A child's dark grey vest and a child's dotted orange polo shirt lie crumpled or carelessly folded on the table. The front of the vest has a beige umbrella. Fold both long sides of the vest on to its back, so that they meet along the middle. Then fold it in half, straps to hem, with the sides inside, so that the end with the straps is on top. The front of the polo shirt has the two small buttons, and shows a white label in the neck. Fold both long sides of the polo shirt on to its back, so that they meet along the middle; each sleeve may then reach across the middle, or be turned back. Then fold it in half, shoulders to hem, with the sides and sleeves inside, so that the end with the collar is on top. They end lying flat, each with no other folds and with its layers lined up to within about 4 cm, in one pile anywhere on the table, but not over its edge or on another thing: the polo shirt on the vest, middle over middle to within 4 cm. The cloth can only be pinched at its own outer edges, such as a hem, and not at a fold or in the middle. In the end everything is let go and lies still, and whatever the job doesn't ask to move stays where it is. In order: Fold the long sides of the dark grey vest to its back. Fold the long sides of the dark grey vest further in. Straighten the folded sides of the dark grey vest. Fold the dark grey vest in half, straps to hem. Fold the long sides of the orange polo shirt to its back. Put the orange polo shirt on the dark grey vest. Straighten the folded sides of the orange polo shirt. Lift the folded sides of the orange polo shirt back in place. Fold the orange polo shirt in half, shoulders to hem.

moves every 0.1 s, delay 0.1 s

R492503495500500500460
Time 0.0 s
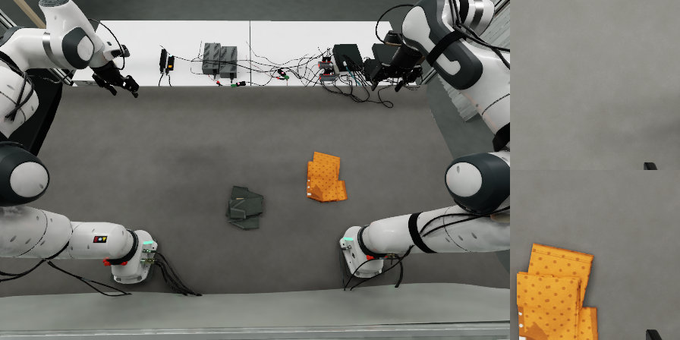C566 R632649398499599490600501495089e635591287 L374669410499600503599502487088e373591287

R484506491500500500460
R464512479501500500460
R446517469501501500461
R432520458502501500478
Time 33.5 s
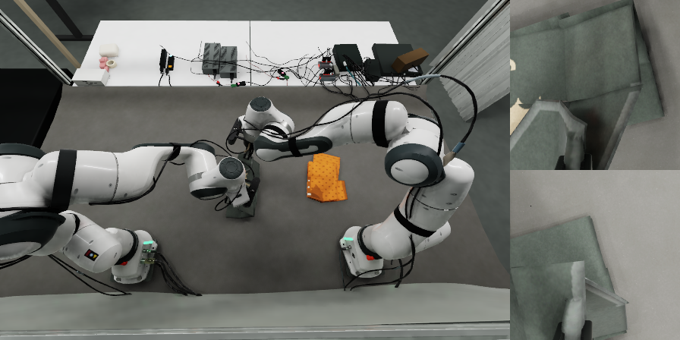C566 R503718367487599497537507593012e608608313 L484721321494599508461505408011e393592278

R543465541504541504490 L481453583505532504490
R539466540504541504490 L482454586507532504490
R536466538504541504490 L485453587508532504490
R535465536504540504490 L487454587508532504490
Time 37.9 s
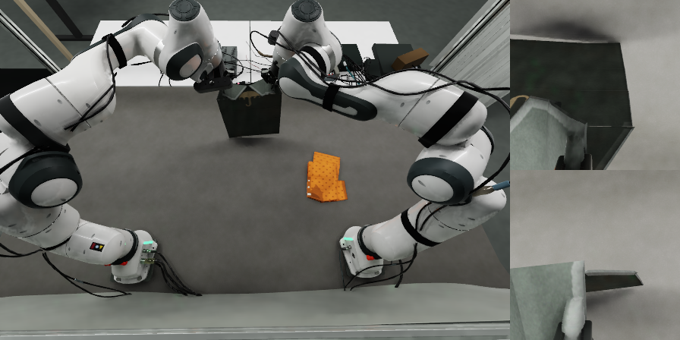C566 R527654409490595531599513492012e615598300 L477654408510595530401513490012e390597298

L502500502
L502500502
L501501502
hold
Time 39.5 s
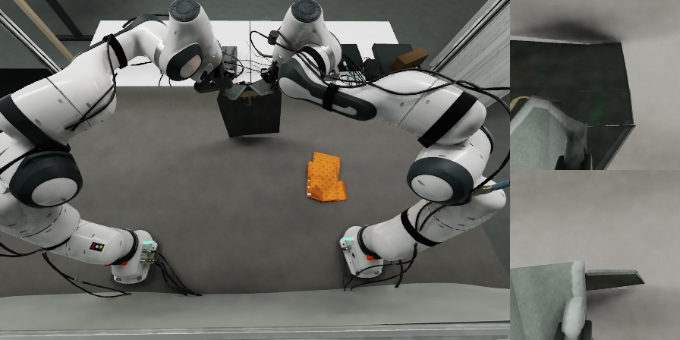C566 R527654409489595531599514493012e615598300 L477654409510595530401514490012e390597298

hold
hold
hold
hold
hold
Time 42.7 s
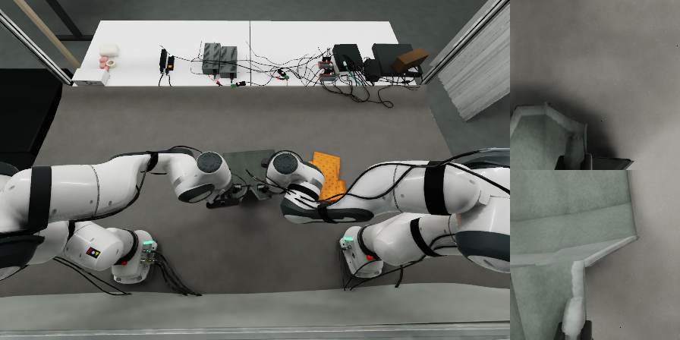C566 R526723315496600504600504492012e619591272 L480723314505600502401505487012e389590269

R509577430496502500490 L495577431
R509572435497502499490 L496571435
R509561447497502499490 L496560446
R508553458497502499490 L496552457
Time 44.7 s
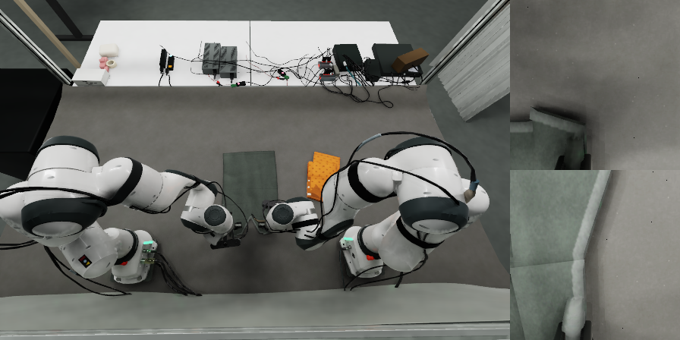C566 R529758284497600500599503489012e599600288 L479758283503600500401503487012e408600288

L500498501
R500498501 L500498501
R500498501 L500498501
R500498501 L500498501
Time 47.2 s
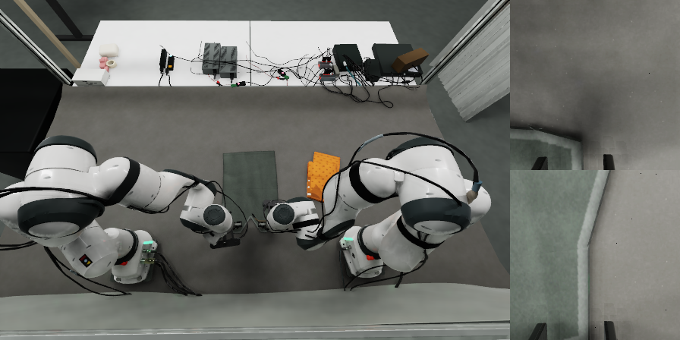C566 R529757285496600500599504489040e600600288 L478757284503600500401503486039e407600287

L502501499
L502501500
L502501500
L502501500
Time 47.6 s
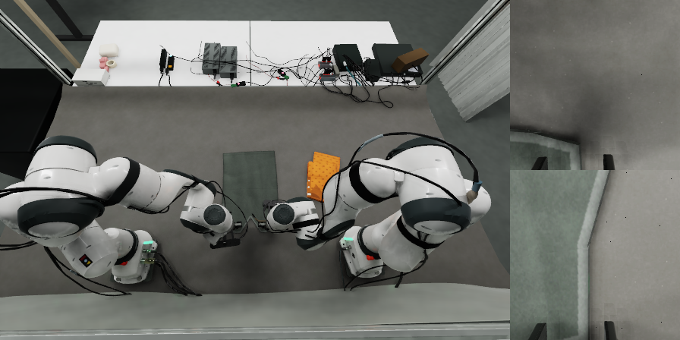C566 R529757285496600500599504489040e600600288 L478757284503600500401503487039e407600287

L502501500
R500493500 L501493500
R500486500 L501486500
R507474507500498499500 L497474517
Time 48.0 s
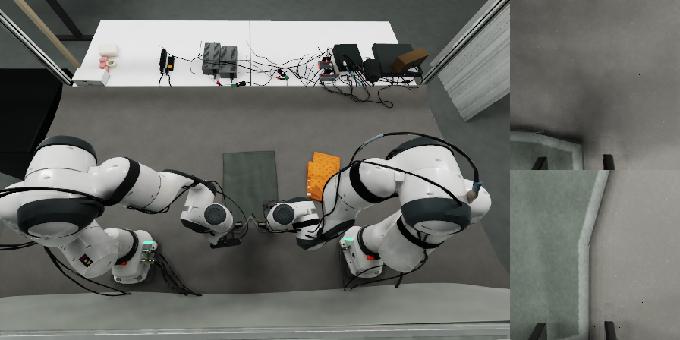C566 R528757284496600500599504489040e601599288 L479757283503600499401503487039e406599287

R516465515500496498500 L492464536502501500500
R526463524501493498500 L485465563503502500500
R534466531502491497500 L479470582505503500500
R537473532502491497500 L475479590505504501500
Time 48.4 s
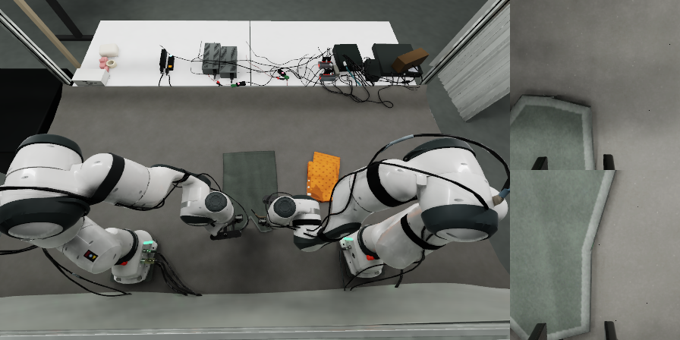C566 R530749288497600498600503492040e608595283 L479749293502600496401502488039e400597287

R535478529502491498500 L475486590503505501500
R526484521502493499500 L479490586502505501500
R519487514501495499500 L482492586501504501500
R511492507500497499500 L486502578501504501500
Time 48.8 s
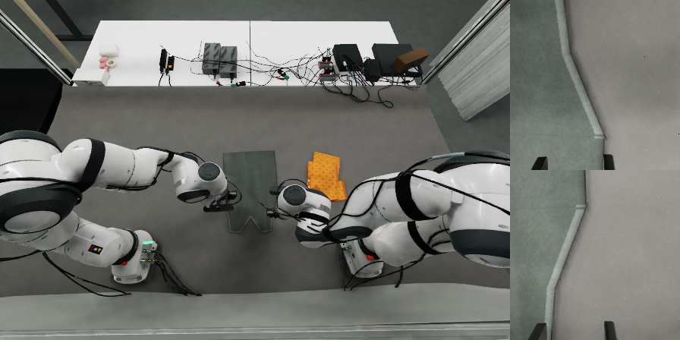C566 R539743297499600500600501499040e616591274 L471744320501600499400501493039e394595289

R506495502 L489512571500504501500
R502497500 L494530552500503501500
R501498499 L497544538500503501500
R500498499 L501549522
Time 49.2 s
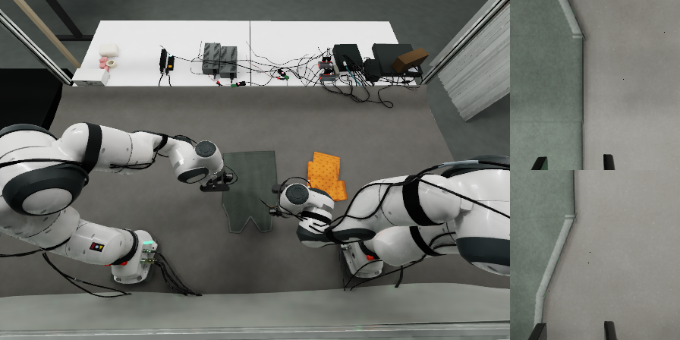C566 R542741298500600501600500500040e618591271 L466745340500600500400500496039e393598297

R500498499 L505548512
R500498500 L507538506
R500498500 L507527504
R500498501 L505516505
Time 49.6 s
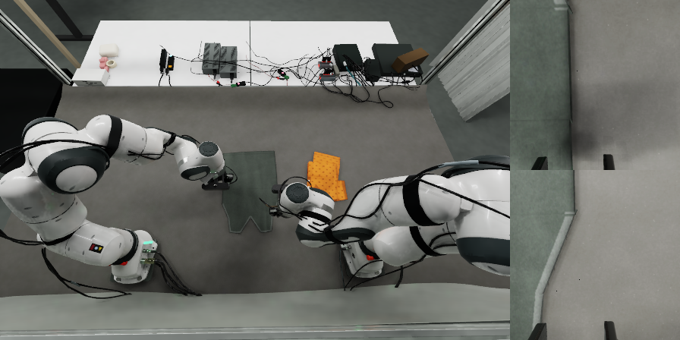C566 R542741298500600500600500501040e618591271 L466757343500600497400500498039e396604308

R499498500 L503508506503500500500
L502504507504500500500
L501503506504500500500
L500504506503500500500
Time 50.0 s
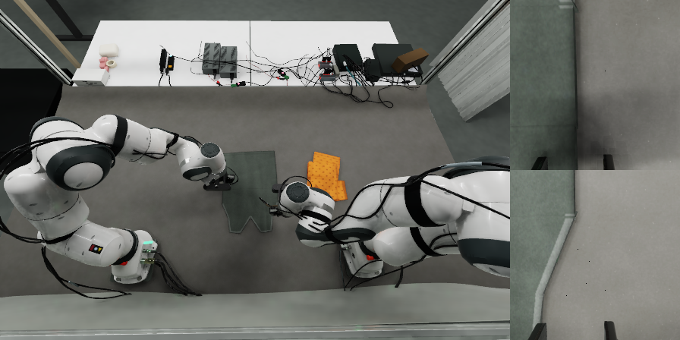C566 R542741298500600500600500501040e618591270 L467759343500600497400500498039e397606310

L500504505503500500500
L500504504
L501504503
L501503501
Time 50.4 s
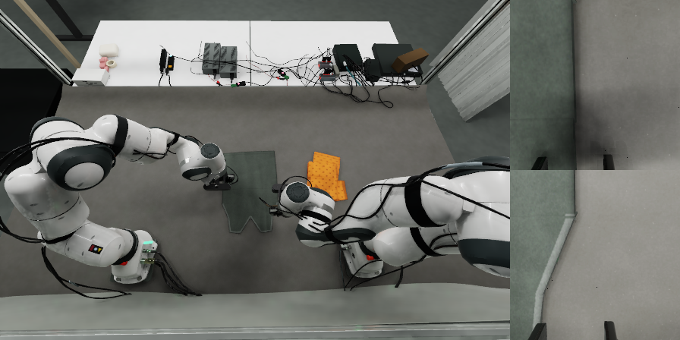C566 R542741298500600500600500501040e618591270 L467759344500600499400500498039e397606310

L501502500
L501502499
L501502499
L501502499
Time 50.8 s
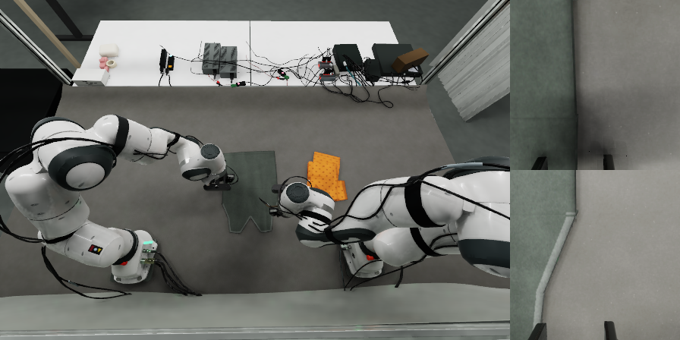C566 R542741298500600500600500501040e618591270 L467760344500600500400500498039e397606310

L501502499
L501502499
L501502499
L501502499
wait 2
L501502499500500500460
L501502499500500500460
L500502499500500501462
L493503499499500502478
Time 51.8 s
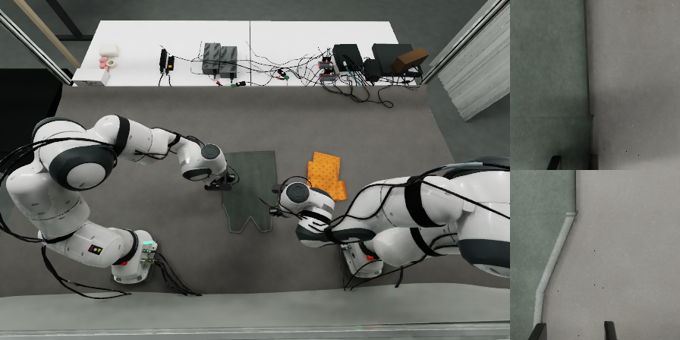C566 R542741298500600500600500501040e618591270 L469759344501600501400501498018e398607310

L495503499499500501484
L496503499499499501487
L496503499499499501487
L496503499499499501487
L496503499
L496503499
L496503499
L496503499
L496498499499500503490
L495494499499500504490
L497482499499500509490
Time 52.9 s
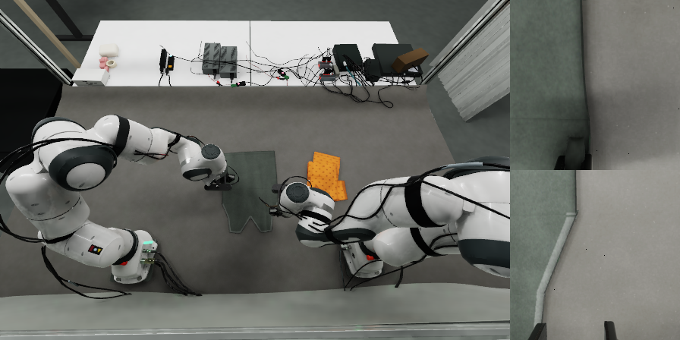C566 R542741298500600500600500501040e618591270 L468759344500600501400500498012e398607309

L498470499499500513490
L505456500499499517490
L513445499499499519490
L523440498499498520490
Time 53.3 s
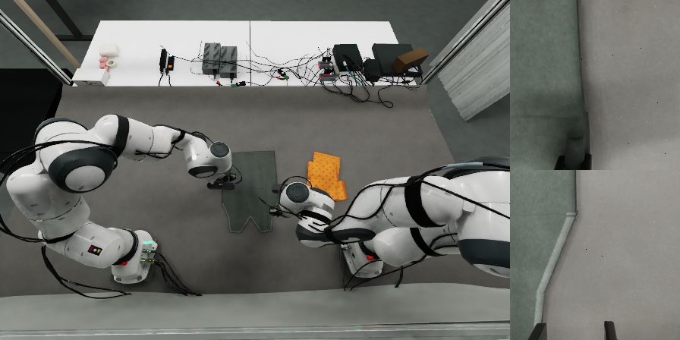C566 R542741298500600500600500501040e618591270 L468755345488599500401488499012e400607308

L530440496499498519490
L538450494498498519490
L544462493497498518490
L549481493495498518490
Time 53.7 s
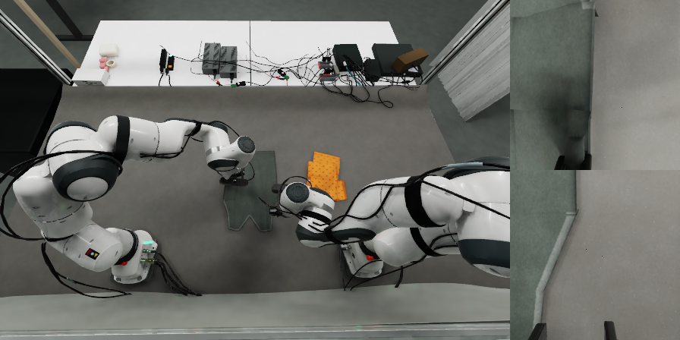C566 R542741298500600500600500501040e618591270 L477740346468595503405468498012e407608306

L552496496495498518490
L547510500496498517490
L542518503497498516490
L531515503497499512490
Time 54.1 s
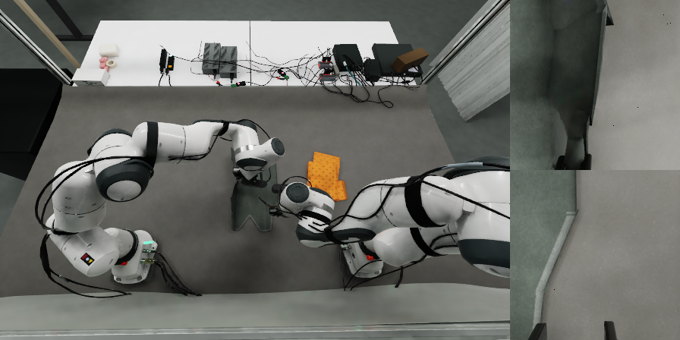C566 R542741298500600500600500501040e618591270 L490740344452588501412453498012e421622309

L522508503497499509490
L513496503497499505490
L506486503498500503490
L504482502
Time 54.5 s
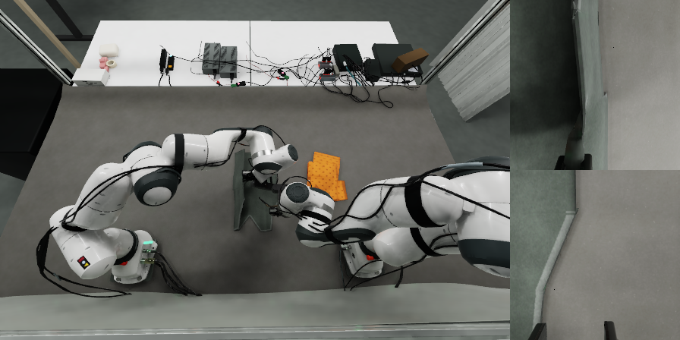C566 R542741298500600500600500501040e618591270 L496748344444583500417444497012e432638310

L501481501
L500482499
L499482498
L499484498
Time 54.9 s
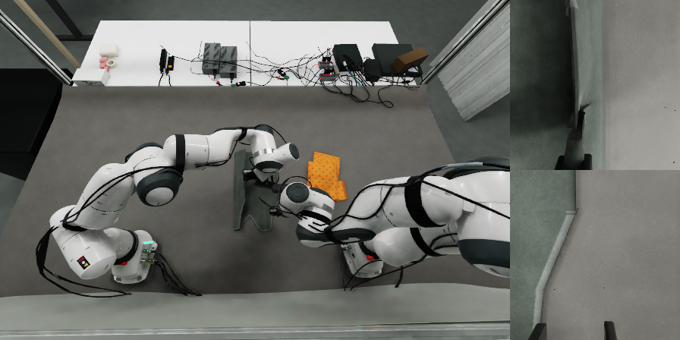C566 R542741298500600500600500501040e618591270 L497747345444583500417444496012e433639310

L499487497
L499490497
L499493496
L499497496
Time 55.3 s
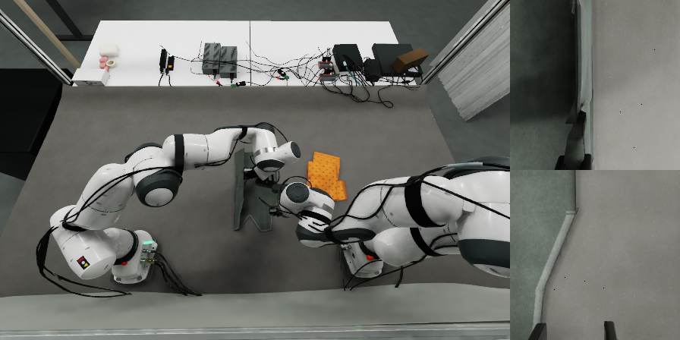C566 R542741298500600500600500501040e618591270 L497744346444583500417444498012e433638309

L498500496
L498502496
L498502497
L498502497
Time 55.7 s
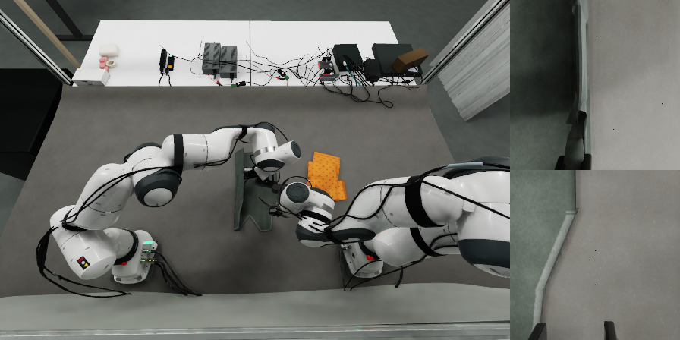C566 R542741298500600500600500501040e618591270 L497743345443582500418443499012e433638309

L499501498
L499500498
hold
hold
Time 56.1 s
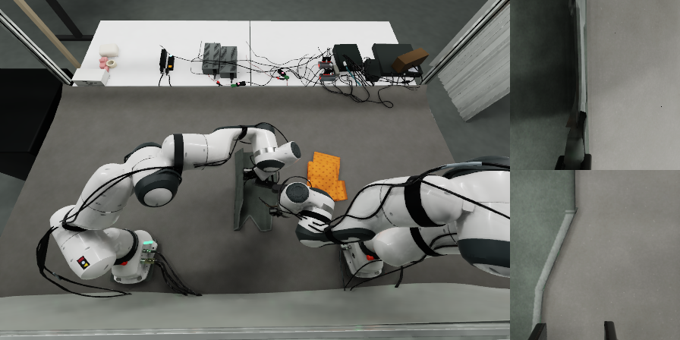C566 R542741298500600500600500501040e618591270 L497743345443582499418443499012e433638309

hold
hold
L502502500
L502502500
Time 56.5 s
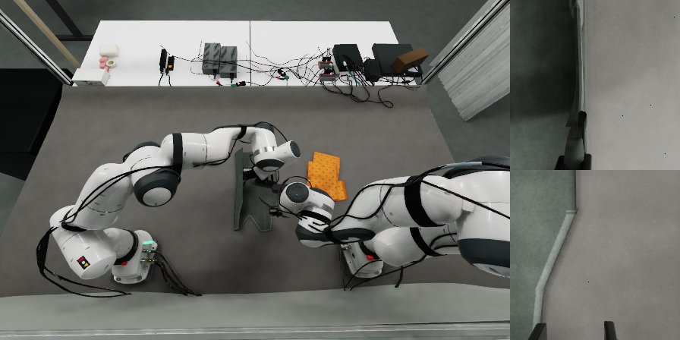C566 R541741298500600500600500501040e618591270 L497743345443582499418443499012e432637309

L501502500
hold
hold
L501500500500499500528
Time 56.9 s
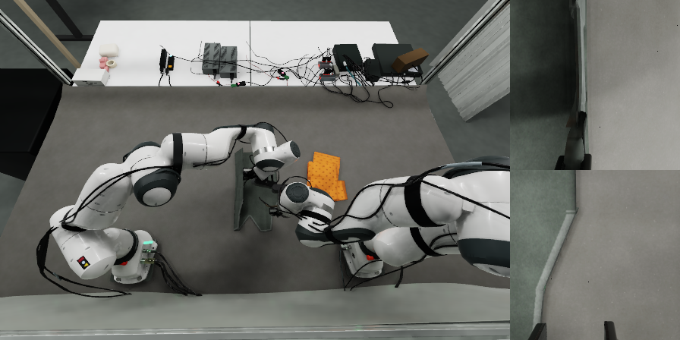C566 R541741298500600500600500501040e618591270 L497743345444583499417444499012e432637309

L501500500500499500527
L501500500500499500528
L501500500500499500517
hold
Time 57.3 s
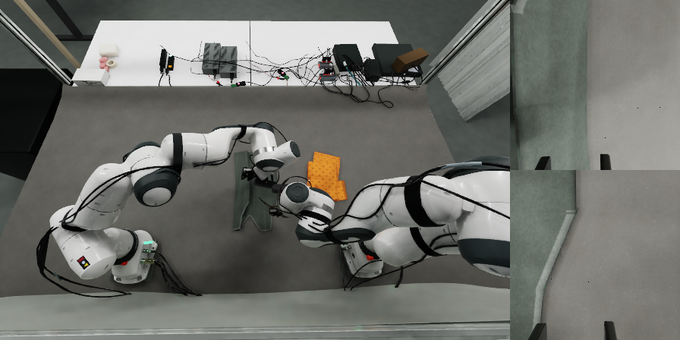C566 R541741298500600500600500501040e618591270 L497743345444583499417444499037e432637309

hold
hold
hold
hold
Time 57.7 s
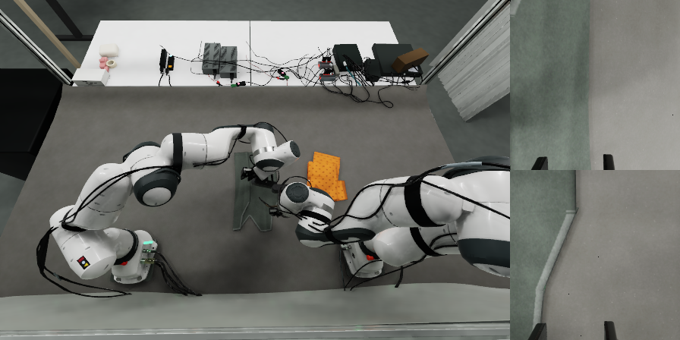C566 R541741298500600500600500501040e618591270 L497743345444583499417444498039e432637309

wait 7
Le500500500
L498501499499502499500e498495499
L496500498498503498500e494488498
L493499497497505496500e490478495
